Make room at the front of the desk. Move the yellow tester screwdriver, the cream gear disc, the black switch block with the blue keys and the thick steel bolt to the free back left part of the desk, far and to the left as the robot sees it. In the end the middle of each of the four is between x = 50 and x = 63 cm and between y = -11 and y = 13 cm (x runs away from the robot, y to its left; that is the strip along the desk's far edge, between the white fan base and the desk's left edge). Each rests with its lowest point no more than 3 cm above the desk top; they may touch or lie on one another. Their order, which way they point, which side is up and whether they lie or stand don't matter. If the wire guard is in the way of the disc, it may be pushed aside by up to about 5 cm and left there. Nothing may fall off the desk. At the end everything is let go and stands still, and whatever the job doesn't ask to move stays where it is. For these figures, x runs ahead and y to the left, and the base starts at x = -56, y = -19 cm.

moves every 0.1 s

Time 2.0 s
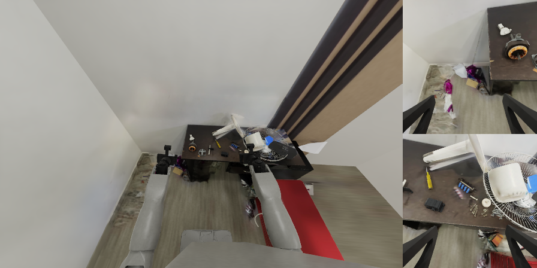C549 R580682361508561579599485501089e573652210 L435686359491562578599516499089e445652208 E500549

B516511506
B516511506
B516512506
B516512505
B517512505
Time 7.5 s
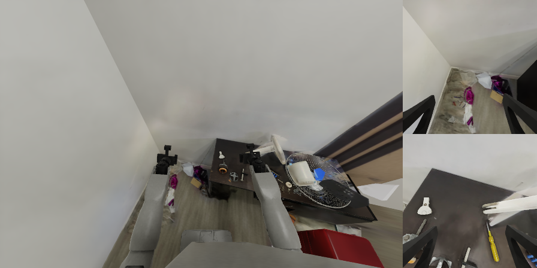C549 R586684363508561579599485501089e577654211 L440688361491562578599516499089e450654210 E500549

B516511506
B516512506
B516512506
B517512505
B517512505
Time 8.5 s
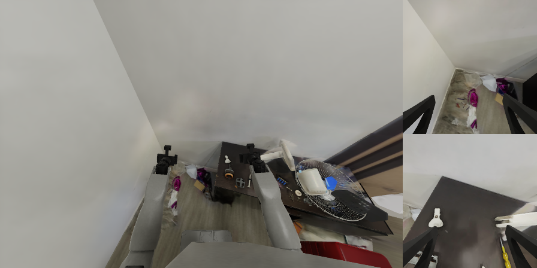C549 R584685363508561579599485501089e576655212 L438689361491562578599516499089e449655210 E500549

B516512505
B517512505
B517511505
B517511506
B517511506
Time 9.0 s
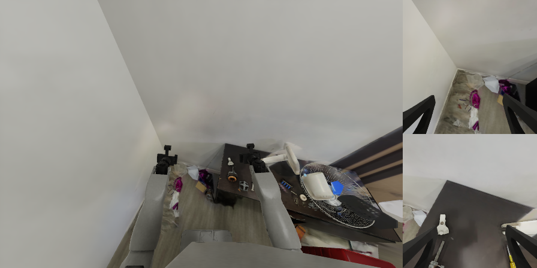C548 R583683365508561579599485501089e574653214 L437687364491562578599516498089e447653213 E500549

B516512506
B516512506
B516512505
B516512505
B517511505
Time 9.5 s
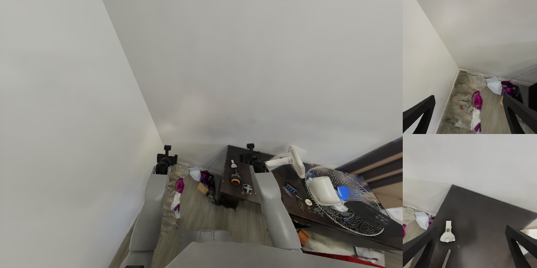C548 R580680362508561579599485501089e571650211 L434684360491562578599516499089e444650210 E500549

B517511506
B517511506
B517511506
B516512506
B516512505
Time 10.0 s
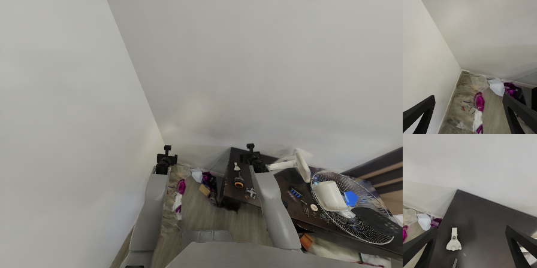C548 R585681359508561579599485501089e576651208 L439685358491562578599516498089e449651207 E500549

B516512505
B517512505
B517511506
B517511506
B517511506
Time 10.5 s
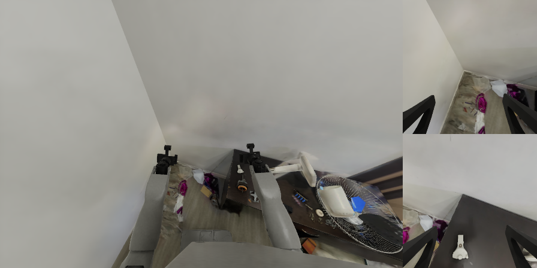C548 R582682364508561579599485502089e575653212 L437686361490562578599516500089e448652210 E500549

B512509504
B508506502
B504503501
hold
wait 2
R508504493499500501500
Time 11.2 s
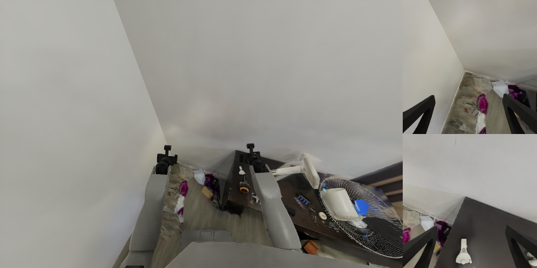C548 R584686367508561579599486502089e577656215 L439690365491562578599516499089e449656214 E500549

R515509486498500501500
R523514479496500501492
R527517475496500501492
R527515476496500500492
R526515476496499500500
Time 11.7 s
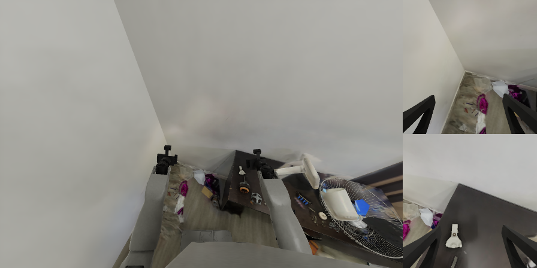C548 R595693357506565575599488502078e582655208 L439690365491562578599516499089e449656214 E500549

R524514477496499501493
R526514476496500501495
R526514476496500501493
R524515476496499501500
R525515477496499501493
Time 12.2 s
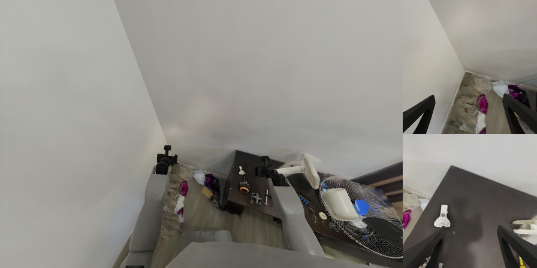C548 R606699346503570571599491504067e590653200 L439690365491562578599516499089e449656214 E500549

R526515477497499501500
R527515476496500501493
R526517475496500501500
R525516476496499501493
R525516476496499501500
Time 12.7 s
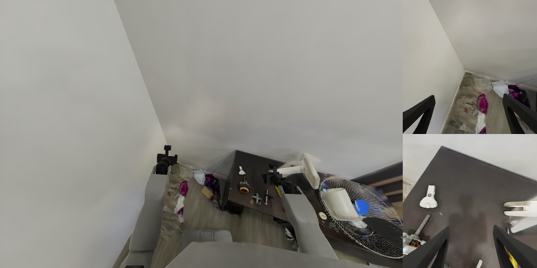C548 R619706335501575567600494506055e597650194 L439690365491562578599516499089e449656214 E500549

R526516476496499501493
R526515477496500501500
R526516476496500501493
R526515476496499501500e519490489
R526515476496499500493e521489489
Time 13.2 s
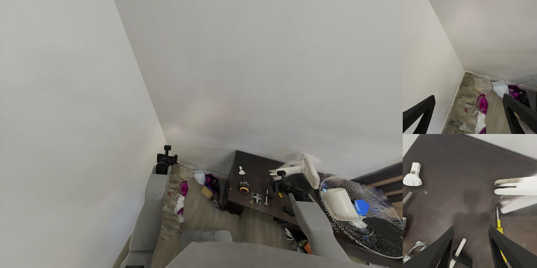C548 R630714324498579562600497507044e605646188 L439690365491562578599516499089e449656214 E500549

R528515476496499500500
R527516477496499501494
R525516478496499501500
R516511486
R513510490498500500495
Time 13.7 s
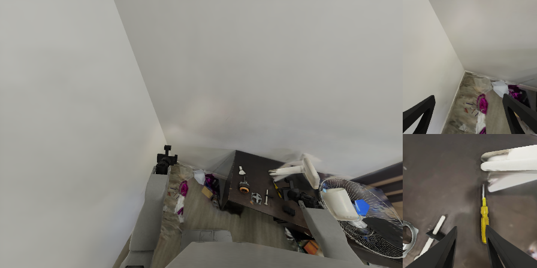C548 R642721314497582557600498508036e612642185 L439690365491562578599516499089e449656214 E500549

R511512491498500501495
R511513492
R511510494499500500500
R507508498
R504507501
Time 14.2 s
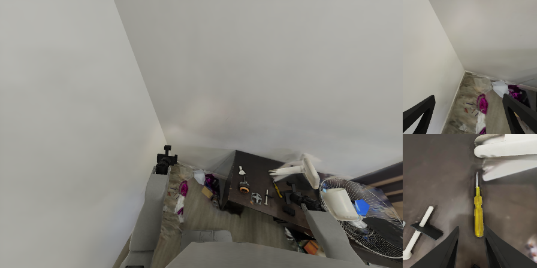C548 R646726311496583555600499508032e613642186 L439690365491562578599516499089e449656214 E500549

R502507502499499500500
R501507501
R503507501
R503506502
R502505501
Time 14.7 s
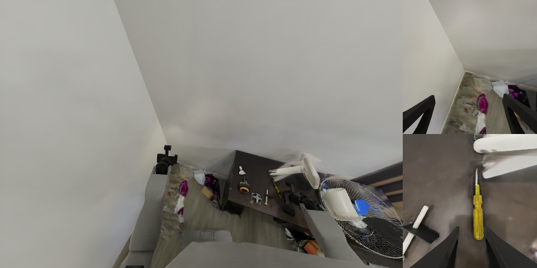C548 R647730311495584554600500508032e613642188 L439690365491562578599516499089e449656214 E500549

R501502501
hold
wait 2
R505503503
R510507505
R509514507
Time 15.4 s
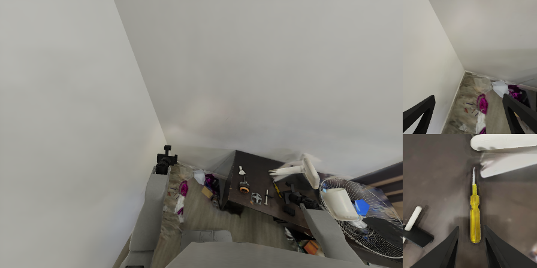C548 R649732312495584554600500509032e614643190 L439690365491562578599516499089e449656214 E500549

R506518509
R501519508
R499516506
R499511504
R498509503
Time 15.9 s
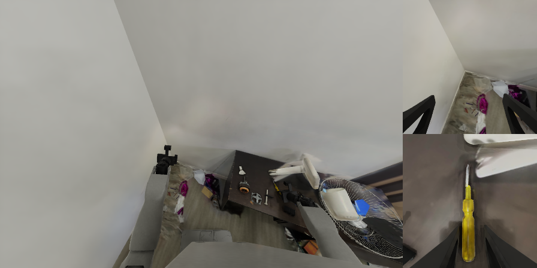C548 R651740315496584554600499509032e614644197 L439690365491562578599516499089e449656214 E500549

R497505501500500501468
R497502500500500501468
R498501500500500500483
R499501500500500500485
R499501500500500500485
R499501500500500500485
R498494500
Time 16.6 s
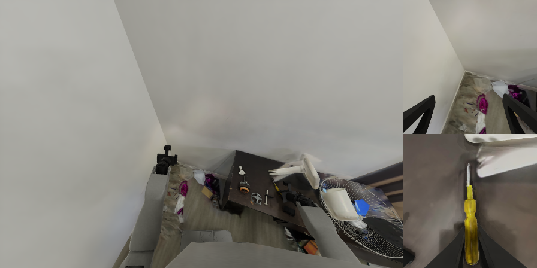C548 R650740315495584554600500509016e614644197 L439690365491562578599516499089e449656214 E500549

R498488500
R496479504
R497476504
R496477507
R494480509
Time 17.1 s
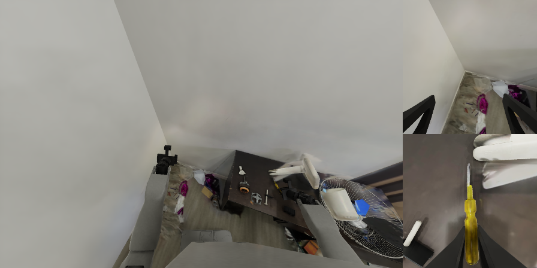C548 R647732318495584554600500510016e614644195 L439690365491562578599516499089e449656214 E500549

R497488506
R500494502
R502498499
R503499498
R503499499
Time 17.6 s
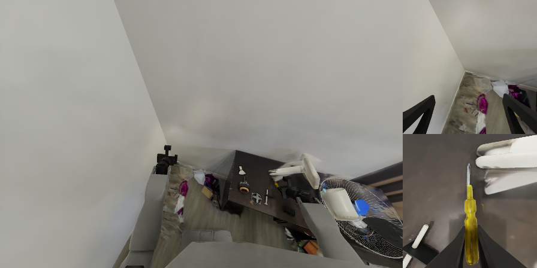C548 R645729319495584555599500510015e614644195 L439690365491562578599516499089e449656214 E500549

R503499499
R502499500
hold
hold
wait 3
R493497508
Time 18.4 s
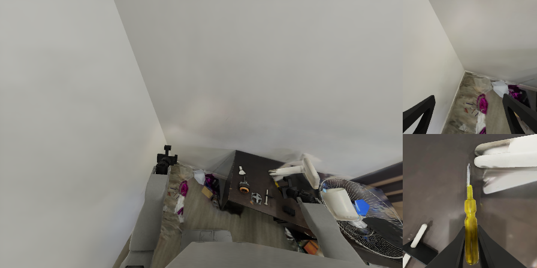C548 R646729319495584554600500509015e614644195 L439690365491562578599516499089e449656214 E500549

R486494517
R479491526
R473488533
R471490533
R473492531
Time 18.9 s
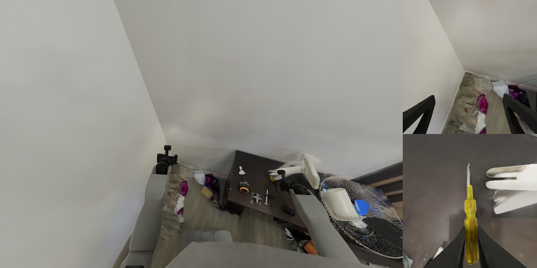C548 R638726330496584554600499509015e611646202 L439690365491562578599516499089e449656214 E500549

R474493530
R474494531
R474496531
R473497531501499501490
R474499530
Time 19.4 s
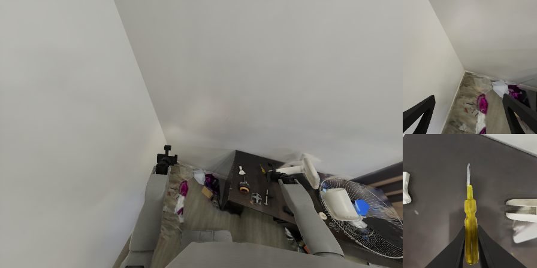C548 R626724344495584554600500510015e606649212 L439690365491562578599516499089e449656214 E500549

R475499530
R474500531
R473501531
R473502531
R473502530
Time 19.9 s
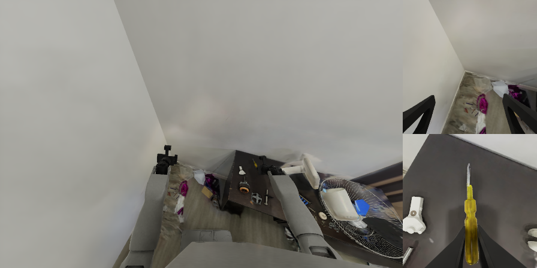C548 R615725358495584554600500510015e599651225 L439690365491562578599516499089e449656214 E500549

R473502530501499500490
R473502531e488499529
R473504531
R475504531
R475509529
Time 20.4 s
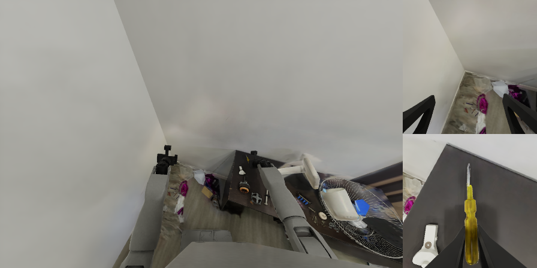C548 R604728371495584554599499510015e593651238 L439690365491562578599516499089e449656214 E500549

R479511525
R483510517
R488510513
R492512509
R493513506
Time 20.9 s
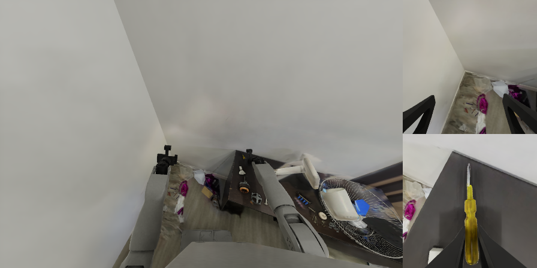C548 R599734377495584555600499510015e588649247 L439690365491562578599516499089e449656214 E500549

R492510506
R492508505
R494502506
R495501505
R496504504
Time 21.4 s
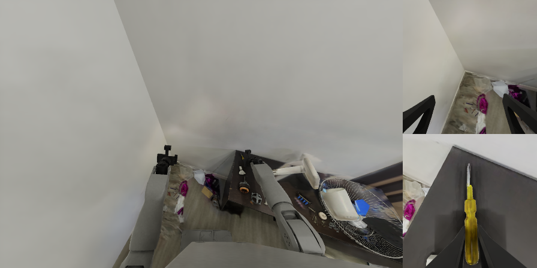C548 R598738378495584554600500510015e587648250 L439690365491562578599516499089e449656214 E500549

R495507503
R494507503
R494504503
R495500503500499501515
R495500502500499500515
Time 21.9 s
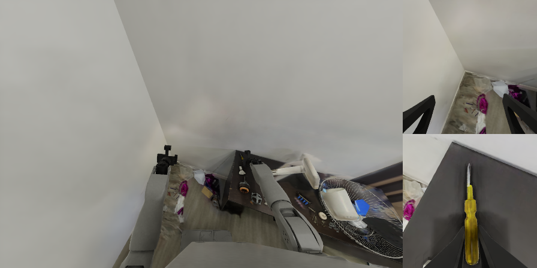C548 R598740379495584554600500510022e586648252 L439690365491562578599516499089e449656214 E500549

R496499502500499500513
R496500502
R497499502
R497499501
R497500501
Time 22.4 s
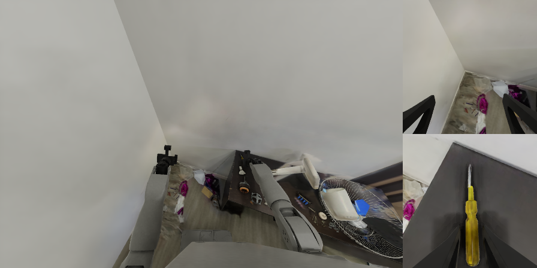C548 R598740379495584554599500510029e586648252 L439690365491562578599516499089e449656214 E500549

R498500500
hold
hold
hold
R501490495
R502480491
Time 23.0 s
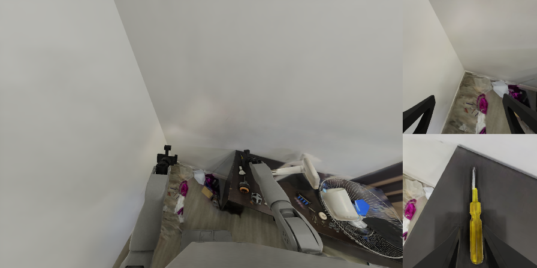C548 R595737379494584554599500511029e587648250 L439690365491562578599516499089e449656214 E500549

R510475484500498500500
R523479476498497499500
R535485474497497498506
R537489475497497498506
R535493477497496499507
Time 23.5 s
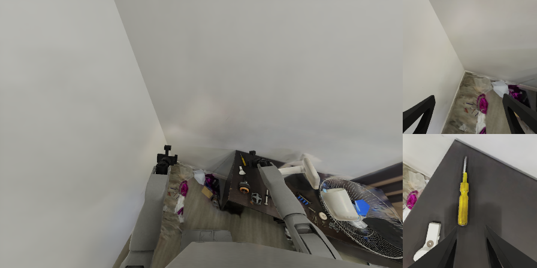C548 R604729369490586551598500518035e597649238 L439690365491562578599516499089e449656214 E500549

R532494478497496499505
R535496478497496498506
R534497477497495498500
R534497477497495498505
R534497478497495498500
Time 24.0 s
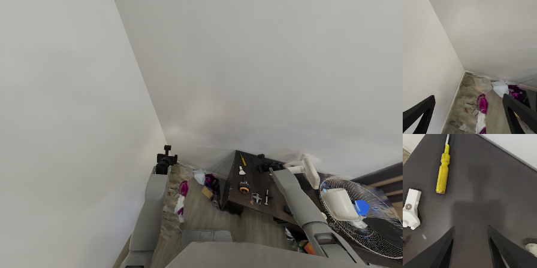C548 R619727358487588545596501526043e610646231 L439690365491562578599516499089e449656214 E500549

R533496479497495498505
R533496479497495498500
R533496479497495498500
R533496478497495498500
R533496478497495498500
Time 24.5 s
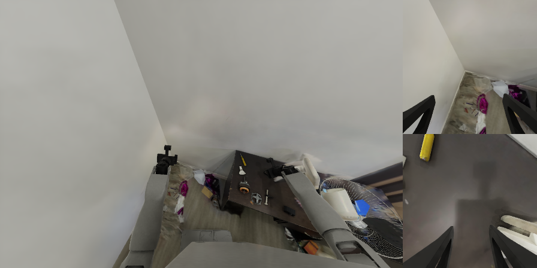C548 R633726347485591539594501535046e623640226 L439690365491562578599516499089e449656214 E500549

R533496478497495497500
R533497479497495497505
R532497478497495498505
R533496478497495498500
R534497477497495497500
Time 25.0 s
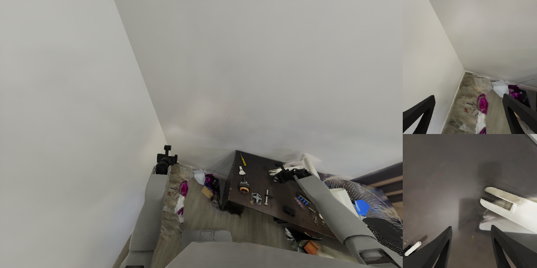C548 R646724337483593533590501544050e633633221 L439690365491562578599516499089e449656214 E500549

R535498477497495497500
R533498477497495498500
R533498477497495497500
R533498477497495497500
R533497478497495497500
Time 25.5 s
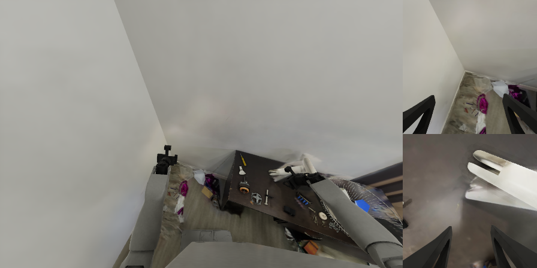C548 R661723327483595527586500552050e642626218 L439690365491562578599516499089e449656214 E500549

R533497478497496497500
R533497478497495497500
R533497477497495498500
R534498477497495497500
R532498479497496497500
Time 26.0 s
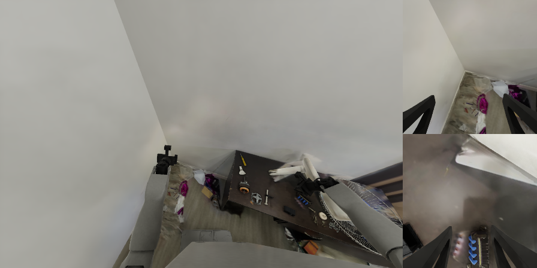C548 R675723316485597521581500559050e648620215 L439690365491562578599516499089e449656214 E500549

R521499486498497498500
R516502489499498499500
R515505489499497499500
R516505488498497499500
R513504491
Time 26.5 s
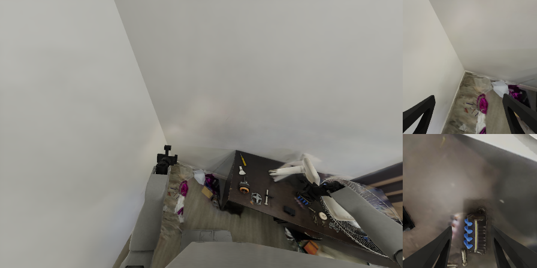C548 R682726309485597517578501563050e649618215 L439690365491562578599516499089e449656214 E500549

R511503497
R508503500500499499500
R505504501
R503505500
R503506499
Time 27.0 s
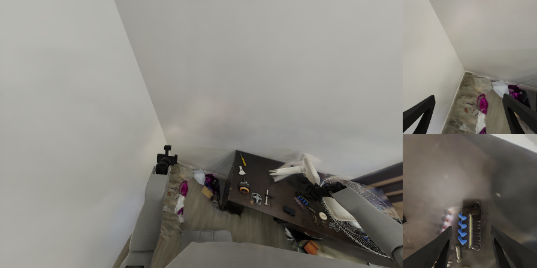C548 R686727308486598517577500564050e649618217 L439690365491562578599516499089e449656214 E500549

R502508498
R501505499
hold
hold
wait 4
R502508499500500499500
